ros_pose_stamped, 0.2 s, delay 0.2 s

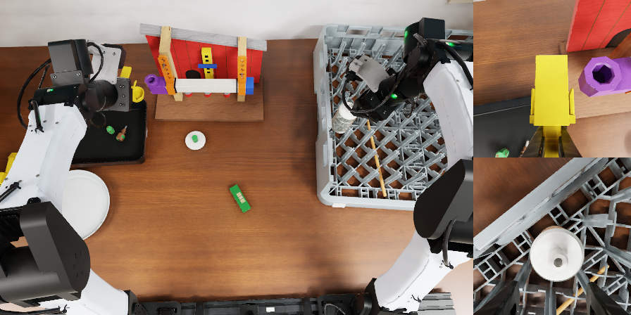R 442 -277 146, 24 24 -94, 72 -70 1, 46. L 491 272 167, 62 -11 -77, -16 -99 2, 10. Camera 70 27 792, 36 -1 -93, -4 -100 0
right_pose: {position: {x: 0.4415, y: -0.2771, z: 0.1464}, orientation: {x: -0.908, y: -0.383, z: -0.159, w: 0.063}}
right_gripper: {position: 0.0456}
left_pose: {position: {x: 0.4910, y: 0.2720, z: 0.1667}, orientation: {x: 0.939, y: -0.074, z: 0.334, w: 0.035}}
left_gripper: {position: 0.0096}

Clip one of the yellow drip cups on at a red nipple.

right_pose: {position: {x: 0.4415, y: -0.2771, z: 0.1465}, orientation: {x: -0.907, y: -0.384, z: -0.159, w: 0.062}}
right_gripper: {position: 0.0457}
left_pose: {position: {x: 0.4460, y: 0.2266, z: 0.1901}, orientation: {x: 0.937, y: -0.062, z: 0.344, w: 0.020}}
left_gripper: {position: 0.0000}
